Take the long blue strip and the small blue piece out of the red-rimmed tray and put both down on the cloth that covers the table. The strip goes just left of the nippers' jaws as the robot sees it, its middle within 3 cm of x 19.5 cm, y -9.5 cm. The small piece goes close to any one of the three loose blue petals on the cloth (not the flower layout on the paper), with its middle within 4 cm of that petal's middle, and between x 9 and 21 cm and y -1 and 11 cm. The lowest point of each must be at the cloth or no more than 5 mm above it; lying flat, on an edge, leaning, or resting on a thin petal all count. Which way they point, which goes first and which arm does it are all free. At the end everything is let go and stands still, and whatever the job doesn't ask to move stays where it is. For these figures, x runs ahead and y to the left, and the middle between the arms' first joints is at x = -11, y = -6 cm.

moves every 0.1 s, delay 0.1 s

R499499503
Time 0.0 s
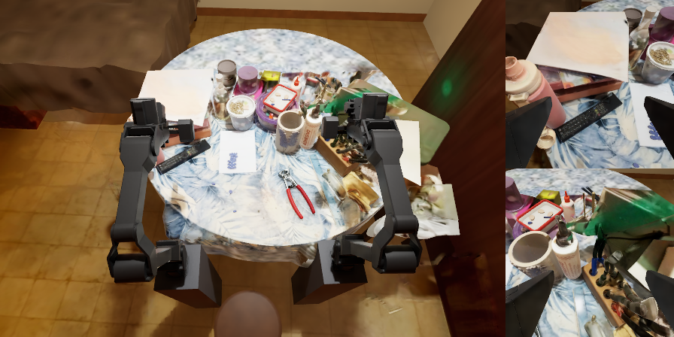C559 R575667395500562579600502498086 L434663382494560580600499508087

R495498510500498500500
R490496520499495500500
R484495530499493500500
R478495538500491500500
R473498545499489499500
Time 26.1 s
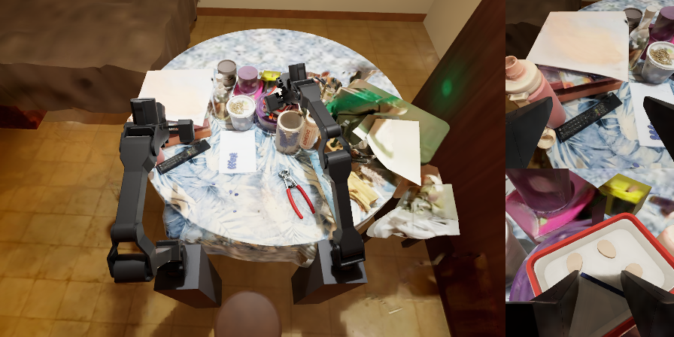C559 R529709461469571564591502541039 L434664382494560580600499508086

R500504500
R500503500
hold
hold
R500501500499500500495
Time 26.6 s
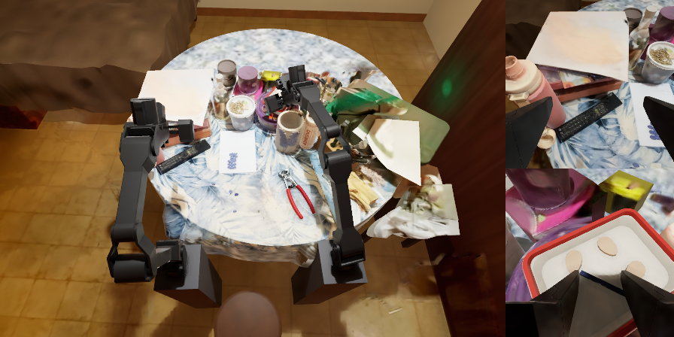C559 R529710461469570564591502541039 L434664382494560580600499508086

R500501500499500500495
R499500500499500500492
R500500500500500500492
R500500500500500500492
R499500500500500500492
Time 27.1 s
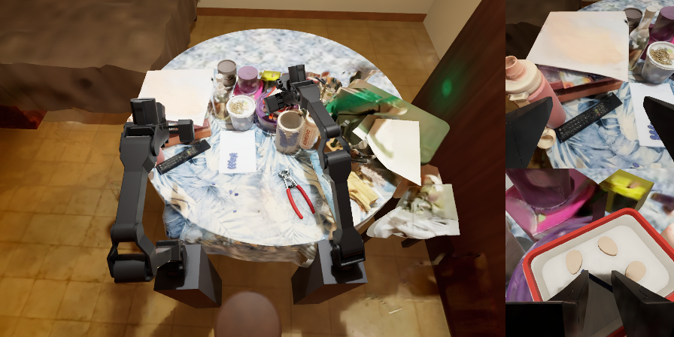C559 R528710461469571564591503541022 L434664382494560580600499508086

R500500500500500500492
R500500500500500500493
R501501500500500500495
R500500501500500500495
R500500500500500500495
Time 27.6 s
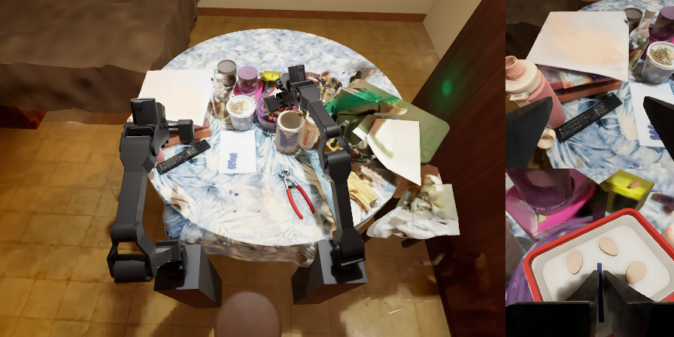C559 R528710461469571564591503541004 L434664382494560580600499508086

R501499500500500500495
hold
hold
hold
R500496500500500500506
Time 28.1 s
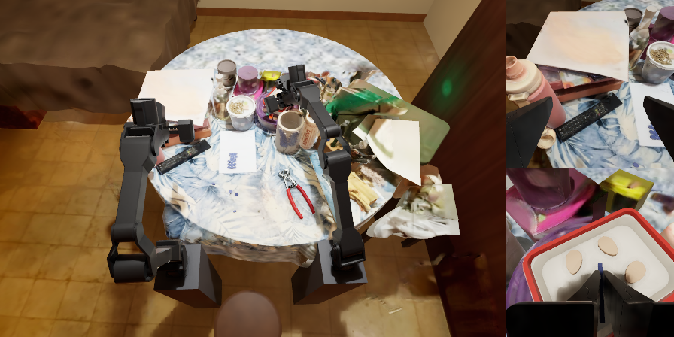C559 R528710461469571564591503541002 L434664382494560580600499508086

R500492500
R500487500502500501500
R500486500503500502500
R499484500503500502500
R496487499503500501500
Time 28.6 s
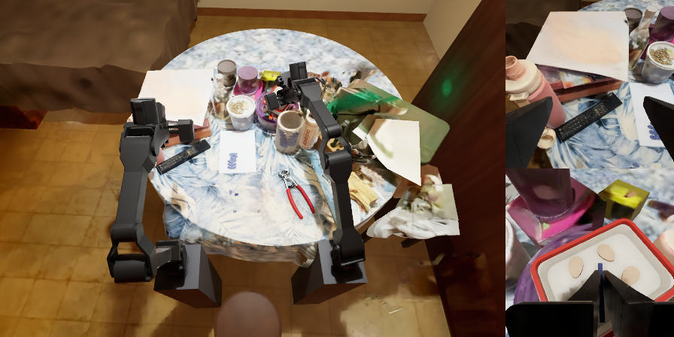C559 R528706461468569565591503541002 L434664382494560580600499508086

R491487498503500501500
R490488498503500501500
R490488497
R491486498503500501500
R490488498503500502500
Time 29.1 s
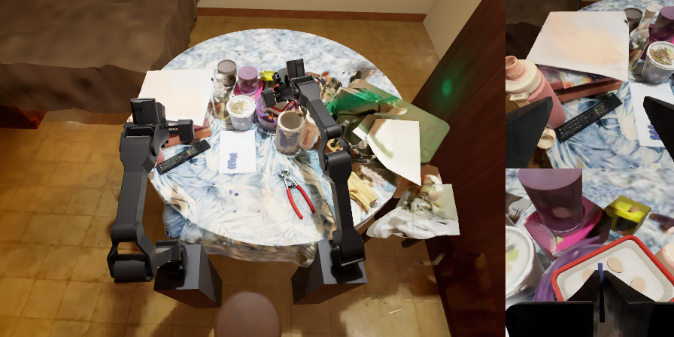C559 R524700461467565568591503542002 L434664382494560580600499508086

R495493499
R499498500
hold
hold
hold
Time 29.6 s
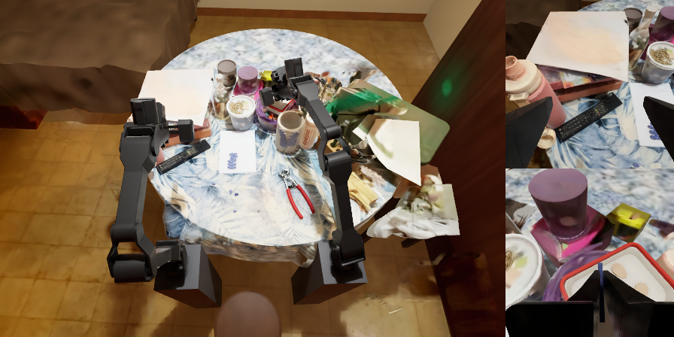C559 R523697460466564569591503541002 L434664382494560580600499508086

hold
R499500498
R495500494
R492498489499500499500
R487499483
R484500476499499500500
R482502469498499500500
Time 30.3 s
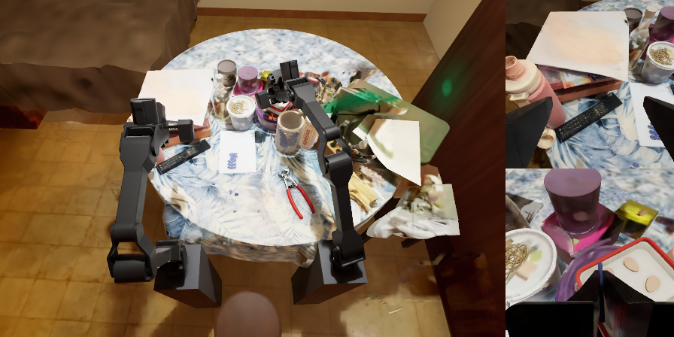C559 R518697455466565568591503542002 L434664382494560580600499508086

R482501465498499499500
R481502459
R482505454498499500500
R486510450498499499500
R489510447498499499500
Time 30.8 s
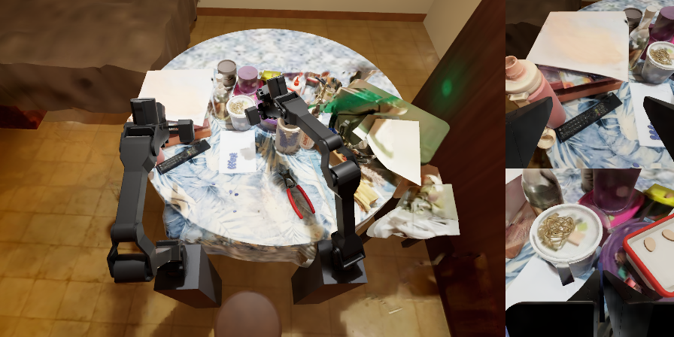C559 R509698435466567566590503544002 L434664382494560580600499508086

R492512445499499499500
R495514445499499499500
R500516446499499499500
R504518448499499499500
R506519451499499499500
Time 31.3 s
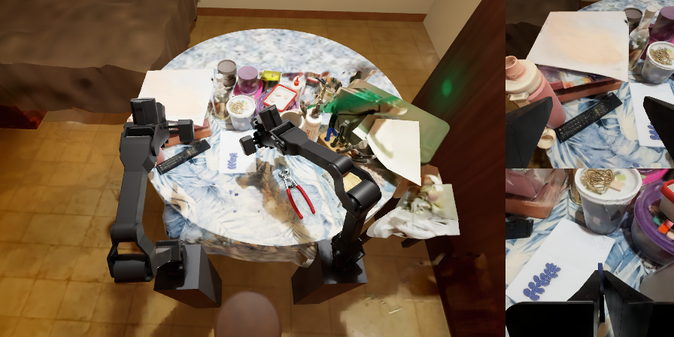C559 R505705407465569563589503546002 L434664382494560580600499508086

R508519455
R509518460499499499500
R509516466
R509513473
R507510480
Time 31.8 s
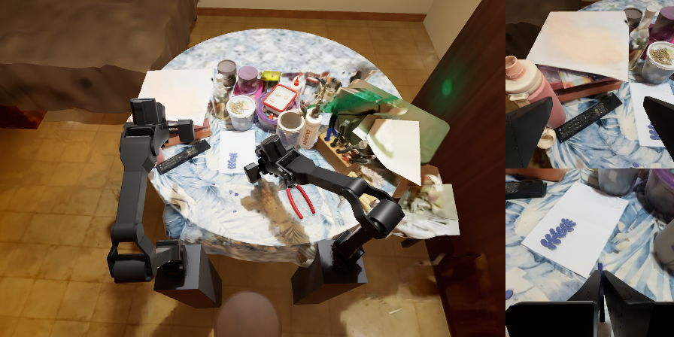C559 R509713386465571562588502547002 L434664382494560580600499508086

R505506489
R503502496
hold
hold
hold
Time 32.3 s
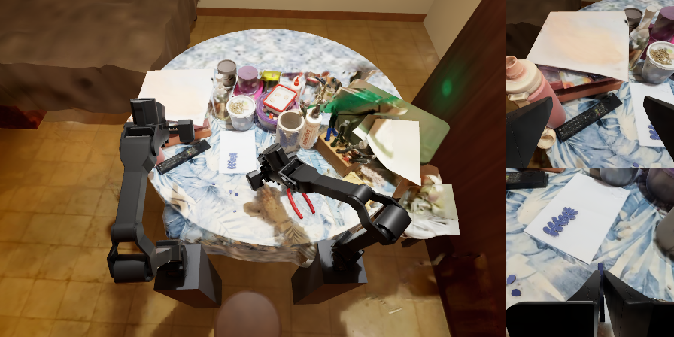C559 R511715382465570562588502547002 L434664382494560580600499508086

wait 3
R500506500
R500512500
R500516500
R500515501
R499515500
R500512500
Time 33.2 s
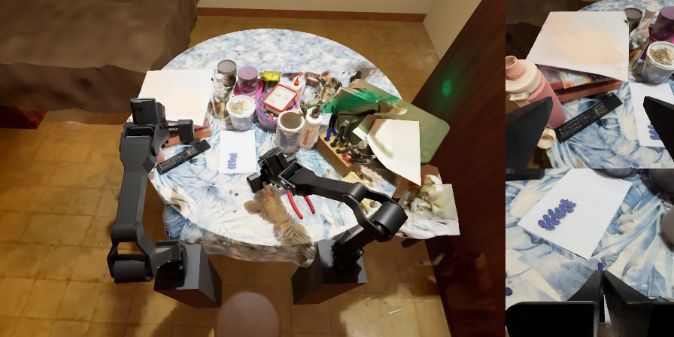C559 R511721382466570562588502547002 L434664382494560580600499508086

R500513499
R500514500
R499515500
R500513500
R499512500
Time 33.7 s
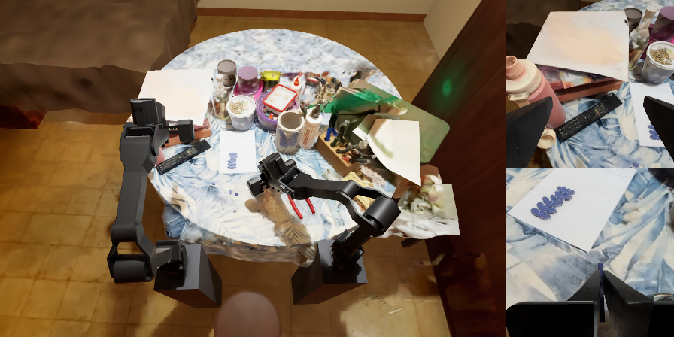C559 R511727382466570562588502547002 L434664382494560580600499508086

R500511500
R499509500
R500506500
R500506500
R500506500
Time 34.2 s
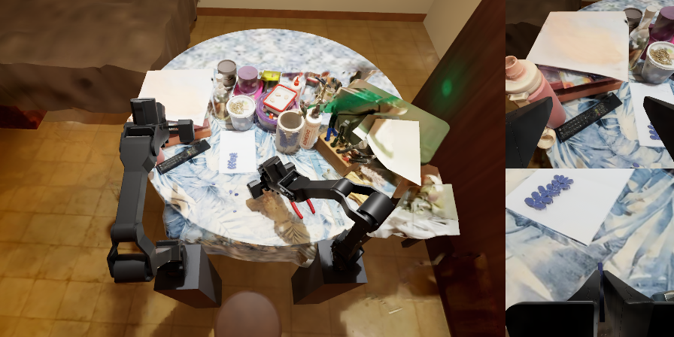C559 R511732382466570562588502547002 L434664382494560580600499508086

R499506500
R500506499
R499505499
R499504499
R499502500
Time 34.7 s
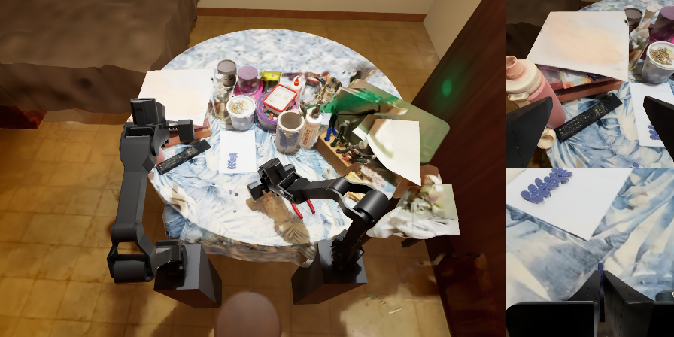C559 R511734382466570562588502547002 L434664382494560580600499508086

R500502500500499500514
R500501500500499500511
R500501500500499500506
R499501499
hold
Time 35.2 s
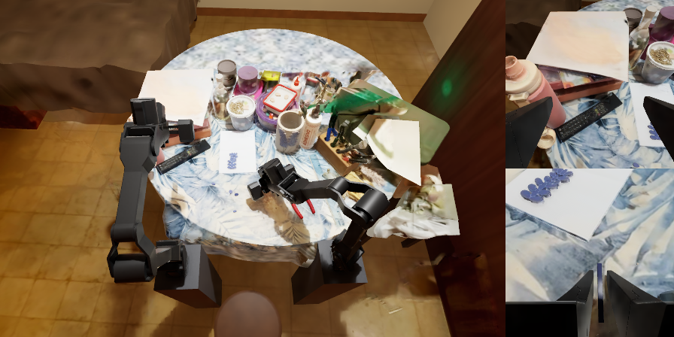C559 R511735382465570562588502547012 L434664382494560580600499508086

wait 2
R500496500
R500491500
R500488500500500500533
R499486501500500500533
R499492501500500500519
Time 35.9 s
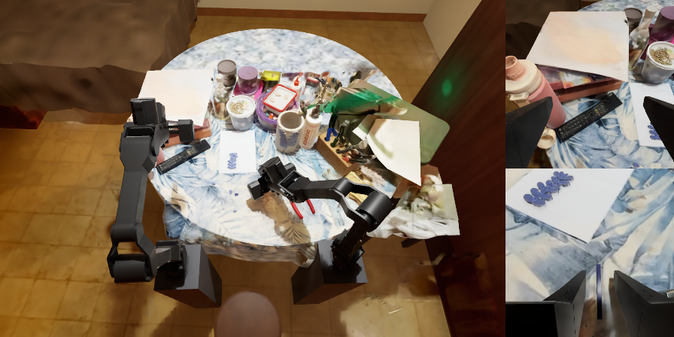C559 R511732382465571562588502547036 L434664382494560580600499508086

R499496501
hold
hold
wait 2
R500495498
R502487493
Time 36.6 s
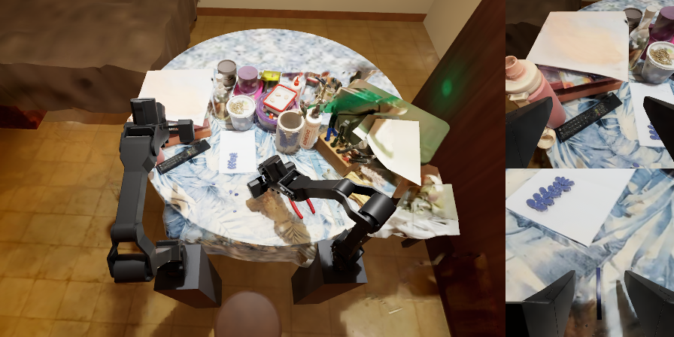C559 R511730382465570562588502548046 L434664382494560580600499508086

R506476486
R510468479
R514465474
R516466472
R518471473
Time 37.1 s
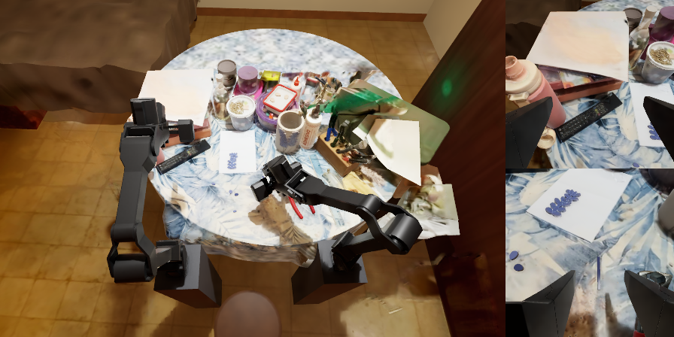C559 R515717373465570562588501548046 L434664382494560580600499508086

R517478478
R511487486
R505494495
hold
hold
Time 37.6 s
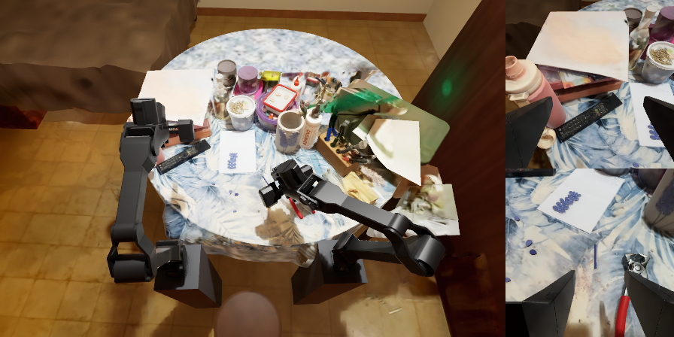C559 R520709365465570562588501548046 L434664382494560580600499508086

hold
hold
hold
hold
hold
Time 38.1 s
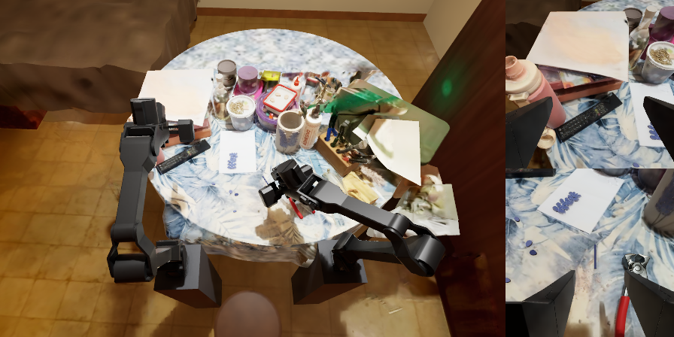C559 R520709365465570562588501548046 L434664382494560580600499508086

hold
hold
hold
hold
hold
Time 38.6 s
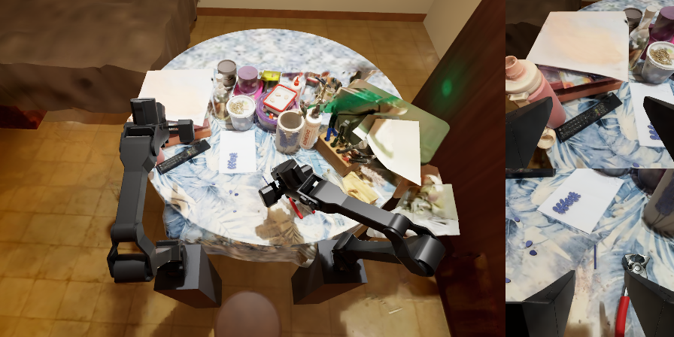C559 R520709365465570562588501548046 L434664382494560580600499508086

hold
hold
hold
hold
hold
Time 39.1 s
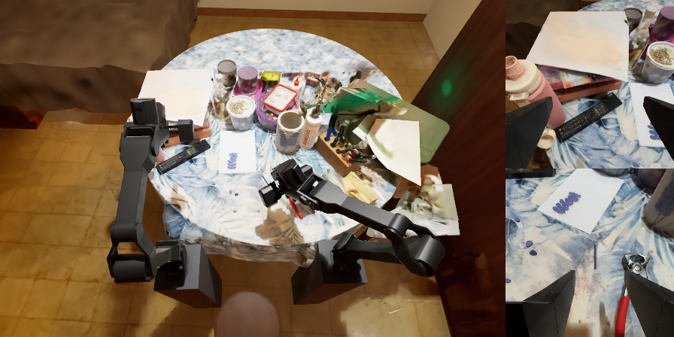C559 R520708365465570562588502548046 L434664382494560580600499508086

done
